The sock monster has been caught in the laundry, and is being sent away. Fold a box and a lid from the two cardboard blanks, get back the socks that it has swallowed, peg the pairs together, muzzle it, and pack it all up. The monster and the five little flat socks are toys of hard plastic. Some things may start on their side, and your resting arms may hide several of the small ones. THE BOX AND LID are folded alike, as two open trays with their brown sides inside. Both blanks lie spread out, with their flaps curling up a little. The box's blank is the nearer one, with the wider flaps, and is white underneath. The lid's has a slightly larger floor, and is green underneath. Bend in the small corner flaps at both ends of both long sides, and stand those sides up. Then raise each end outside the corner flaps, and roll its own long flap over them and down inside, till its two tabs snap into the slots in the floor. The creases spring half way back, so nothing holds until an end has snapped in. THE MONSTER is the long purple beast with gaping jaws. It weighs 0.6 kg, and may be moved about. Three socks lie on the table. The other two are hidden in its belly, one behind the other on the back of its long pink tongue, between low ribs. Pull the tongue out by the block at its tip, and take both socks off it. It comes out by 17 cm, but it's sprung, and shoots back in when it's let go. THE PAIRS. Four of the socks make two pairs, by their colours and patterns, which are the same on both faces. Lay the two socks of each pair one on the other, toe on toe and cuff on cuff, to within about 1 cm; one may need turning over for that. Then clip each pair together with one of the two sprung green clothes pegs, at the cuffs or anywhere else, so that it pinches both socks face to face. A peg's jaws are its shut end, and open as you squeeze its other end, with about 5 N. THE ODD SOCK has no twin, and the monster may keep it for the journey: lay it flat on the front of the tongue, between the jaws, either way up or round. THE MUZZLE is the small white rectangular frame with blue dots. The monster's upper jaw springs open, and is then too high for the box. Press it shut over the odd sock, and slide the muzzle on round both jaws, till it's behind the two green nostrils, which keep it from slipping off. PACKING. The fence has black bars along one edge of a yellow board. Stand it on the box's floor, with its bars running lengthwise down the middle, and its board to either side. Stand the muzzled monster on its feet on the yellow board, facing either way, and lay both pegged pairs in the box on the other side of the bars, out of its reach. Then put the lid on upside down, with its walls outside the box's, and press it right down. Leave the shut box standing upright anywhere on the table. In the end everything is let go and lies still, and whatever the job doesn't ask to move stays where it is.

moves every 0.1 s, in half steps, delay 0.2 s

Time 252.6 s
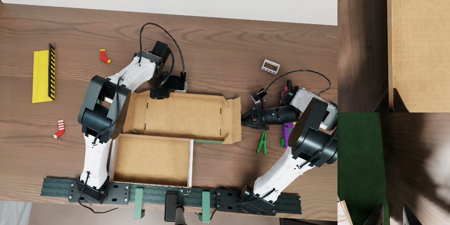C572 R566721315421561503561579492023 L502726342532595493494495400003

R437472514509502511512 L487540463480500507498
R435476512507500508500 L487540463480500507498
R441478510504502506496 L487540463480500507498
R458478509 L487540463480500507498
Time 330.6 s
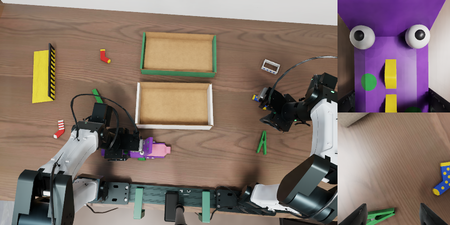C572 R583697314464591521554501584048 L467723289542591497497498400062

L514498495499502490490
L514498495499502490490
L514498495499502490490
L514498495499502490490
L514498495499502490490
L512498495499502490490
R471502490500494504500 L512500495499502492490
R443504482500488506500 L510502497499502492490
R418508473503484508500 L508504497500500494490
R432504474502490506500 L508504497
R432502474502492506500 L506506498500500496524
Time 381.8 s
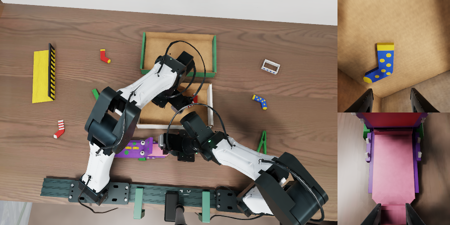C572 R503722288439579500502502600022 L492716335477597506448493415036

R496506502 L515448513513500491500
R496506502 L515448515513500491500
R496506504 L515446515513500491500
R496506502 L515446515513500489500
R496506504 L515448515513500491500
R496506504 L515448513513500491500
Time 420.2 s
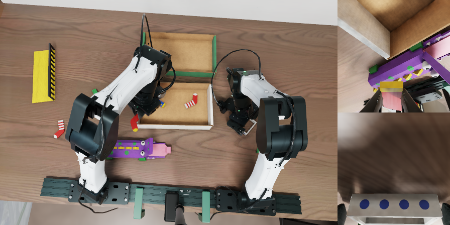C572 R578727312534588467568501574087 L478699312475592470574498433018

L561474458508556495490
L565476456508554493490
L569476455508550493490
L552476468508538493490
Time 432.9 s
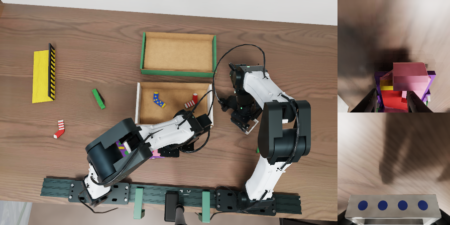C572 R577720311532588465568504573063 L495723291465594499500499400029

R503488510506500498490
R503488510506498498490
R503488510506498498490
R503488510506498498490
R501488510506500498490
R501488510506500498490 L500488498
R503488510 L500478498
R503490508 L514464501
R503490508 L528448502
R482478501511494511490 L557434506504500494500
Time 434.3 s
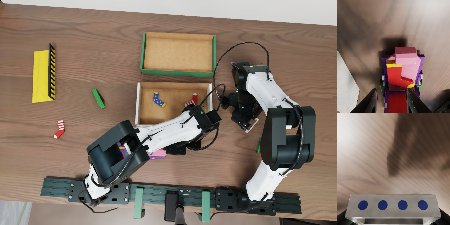C572 R576716312528592472567501574063 L501713292465594500498499400028

R452488477504484530490 L532448494497484492500
R444486478508482536490 L516458493497474484495
R438488474511480539490 L493462488493464482495
R428488467511478545490 L481452487493454478494
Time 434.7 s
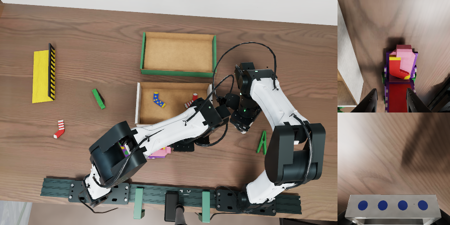C572 R570712310516596479563506578063 L506705293467595498504499400027

R424488469513478547490 L471444490492448474500
R422496469513476549490 L469450486490448475495
R420502467511476549490 L471460484488448477500
R419504465511474549490 L475470484488448477495
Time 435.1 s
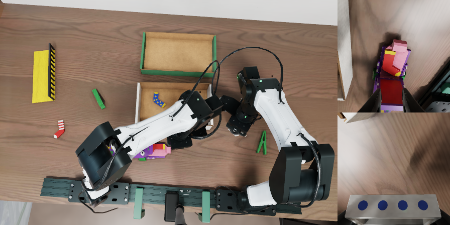C572 R562709307498599489555510583063 L503699293479597490523495403020

R419504463511474549490 L479476483488448475500
R440504470507480538490 L489482485491462481500
R442502472506482536490 L491484487493466482500
R444504476506484534490 L491490489493468482500
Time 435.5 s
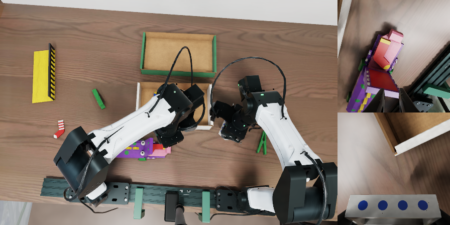C572 R552708303477597497544513589063 L498696291492598482546487412015

R446504474506484534490 L487490491493466482500
R458504479502488526490 L493488490495474486500
R462504478501488522490 L495488490495478488494
R465504480503488520490 L495490490495480488494
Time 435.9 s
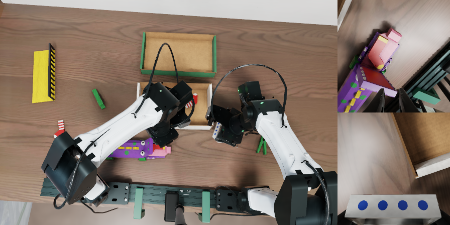C572 R546708301463593500536514592063 L496695291502598479557482420015

R466504478503488520490 L491490493495480488500
R467504480503490520490 L493490492495482488500
R469504480501490520490 L494490494495482488500
R468504478501490518490 L494490494495482488500
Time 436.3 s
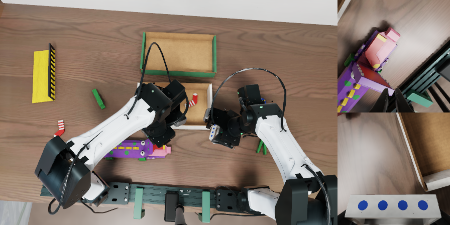C572 R542708300456590502532514594063 L495695290508597478563478425008

R471504480501490516490 L496490494497484490500
R477504484499492512490 L500490494497488492500
R483504485499494510490 L502492494498492494500
R487506487498494506490 L502492494498494494500
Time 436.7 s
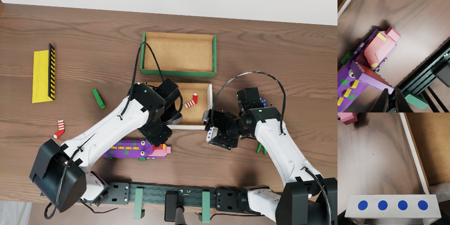C572 R539708299450587502529514595063 L494695290512597478567475430008

R489506487498494506490 L500494494500494496500
R489506487498494506490 L500494496500496496500
R489506487498496506490 L500492496500496496500
R489506487496496504490 L500492496
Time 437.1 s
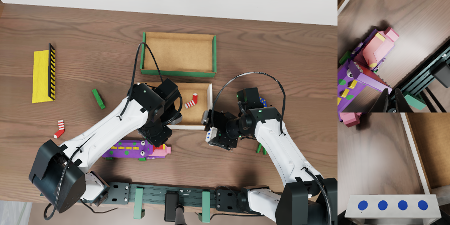C572 R539708299449586502528514595063 L494695290513596477568474431008

R489506489496496504490 L500492496500496496500
R489506489496496504490 L500492496500496496500
R491506489496496504490 L500492496500496496500
R491506489496496504490 L500492496500496496500
R489506489496496504490 L500492496
R489506489496496504490 L500492498
R489506489496496504490 L500496498
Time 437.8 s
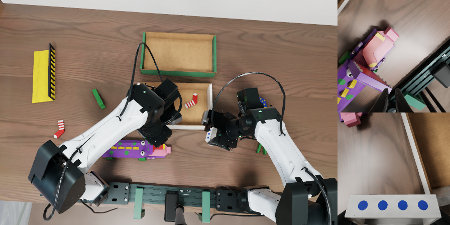C572 R539708299449586502528514595063 L494694290514596477568474431008

R491506489496496504490
R491506489496496504490
R491506489
R493506488
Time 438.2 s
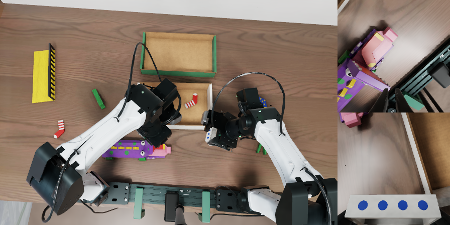C572 R539708299449586502527514595063 L494694290515596478568474432008

R493506490
R493506490
R493506490
R493506490
R493506490
R495506490
R497506492
R477508488505494516490 L488500499497486492500
R459510481510488527490 L478500497495470486500
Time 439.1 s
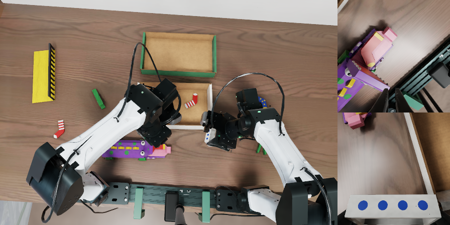C572 R538708298448585501526515595063 L494694290515596477568473432008

R444514472513484537490 L468496498495460480500
R436510472515482543490 L470494496493458478500
R434516470513482547490 L468496494490458477500
R434520468511482547490 L467498492488458477500
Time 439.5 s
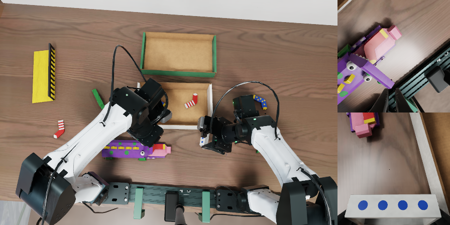C572 R532712296437578503519511598063 L489694290525595480576468444008

R433528462509482547490 L467502492488458477493
R435536458503482546490 L470504494490458475493
R435534458492486537490 L476512496490458475500
R435532462486490527490 L480516495490458475500
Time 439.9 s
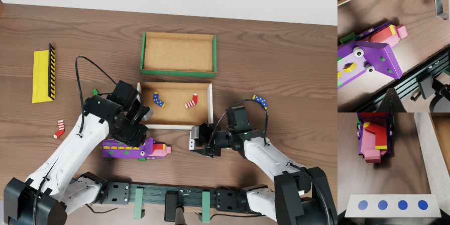C572 R521716294420559507506497600063 L481694289541590485584456467000

R438524472481498515490 L492538497488458475500
R444526478476504506490 L500554498488458475500
R467520486474508500490 L508570493489470481500
R492520497478510493490 L509576489487480487500
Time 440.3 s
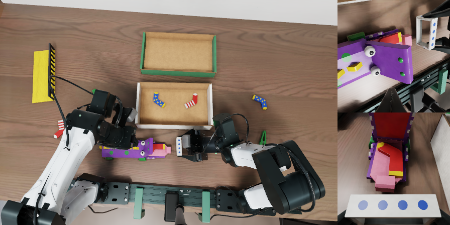C572 R509720290411545501497491600063 L477699289555584496583445488000

R504516504484512493490 L509552489489490493500
R504512506490508495490 L523532488488496495500
R502510506494508496490 L542520493492500497500
R502510506494506496490 L547528487488500499500
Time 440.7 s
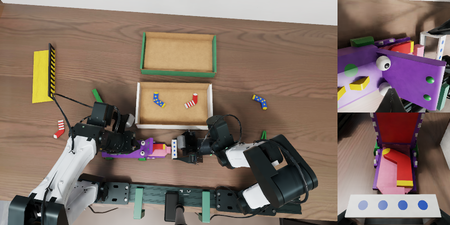C572 R506721288411545499498499600063 L478710289560580501580440498000

R502510506494506496490 L542538475484498503500
R502512504494506494490 L524548474483496509500
R502510504494506494490 L510552475483494513500
R502510504494506496490 L499546480485496515500
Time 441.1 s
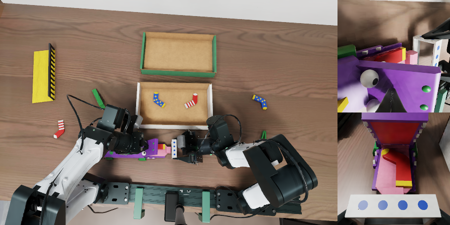C572 R506721288411545499498499600063 L485713289562578500578438497000

R504510506496506496490 L493544480487496515500
R502510506496506496490 L489544483489498517500
R504510506496506496490 L485546479489498517500
R504510506496506496490 L483542479491500519500
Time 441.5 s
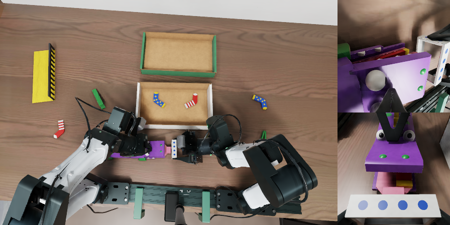C572 R506721288411545499499499600063 L488717288562578498578438502000

R504510504496506496490 L478546477491500521500
R504510504496506496490 L476550476490500523500
R504510504496506496490 L474554474490500523500
R504510506496506496490 L470558472490500525500
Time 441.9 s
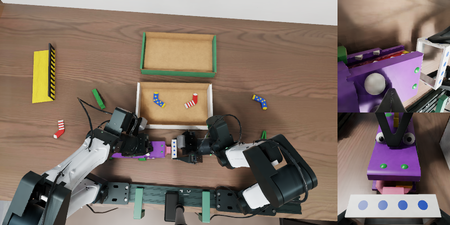C572 R506721288411545499499499600063 L489718288563578498578437503000

R504510506496506496490 L468556472490500527500
R502508504496504496490 L466554472490500527500
R502508504496504496490 L466552472490500527500
R502506504496504496490 L466550472492500527500
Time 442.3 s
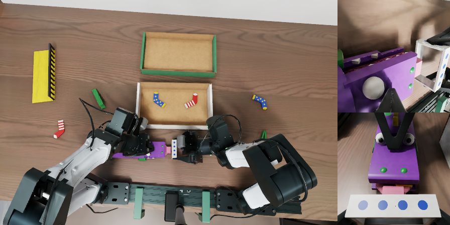C572 R506722288411545499499500600063 L489719288563577499577437503000

R502506504496504496490 L466550472492500527500
R502506504496504496490 L466552472492500527500
R502506506 L466552470490500527500
R502504506 L466552470490500527500
R502504506 L466552470490500527500
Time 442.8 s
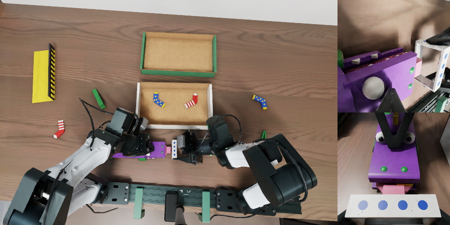C572 R507722288411546499499500600063 L489719288564577499577436503000

R500504506 L466552472490500527500
R501502508 L466552470490500527500
R501504508 L466552472490500527500
R501502508 L466552472490500527500
R501502508 L466550472492500527500
R501502508 L466550472492500527500
R501502508 L466550472492500527500
R501502508 L466552470490500527500
R501502508 L466552470490500527500
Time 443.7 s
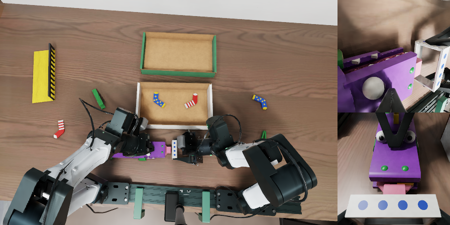C572 R507722288411546499499501600063 L489719288564577499577436503000

R499500508 L466552470490500527500
R498500506 L466552470490500527500
R498500506 L466552470490500527500
R498498506 L466552470490500527500
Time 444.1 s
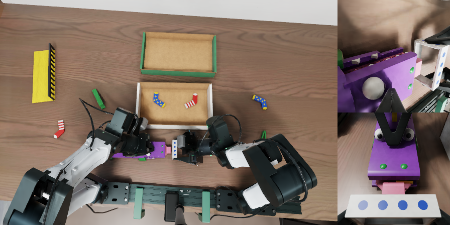C572 R507723288412547499500502600063 L489719288564577499577436503000

R498498506 L466552470490500527500
R498498504 L466552470490500527500
R498498506 L466552472490500527500
R490500505500500502490 L466552470490500527500
R482500503498500504490 L466552472490500527500
R478500501 L466550472490500527500
R484502501 L466550472492500527500
R486500503496502502490 L466550472492500527500
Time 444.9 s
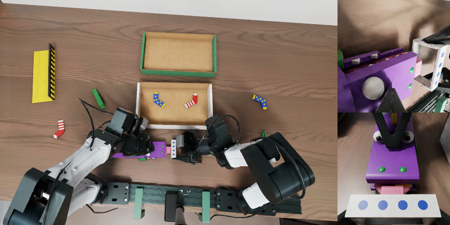C572 R505723288411546499500502600063 L489719288564577499577436503000

R482500505 L466552472490500527500
R480502503496502502490 L466552470490500527500
R480502503494502502490 L466550472490500527500
R486500505 L466550472492500527500
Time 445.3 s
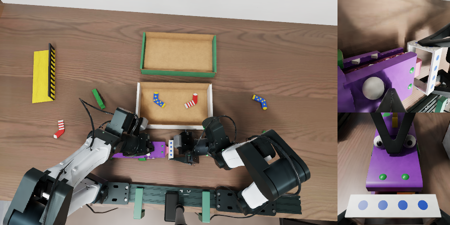C572 R503723288411545499500503600063 L489719288564577499577436503000

R492498507 L466550472492500527500
R495496508 L466552472490500527500
R495496508 L466554470490500527500
R495496508 L466552472490500527500
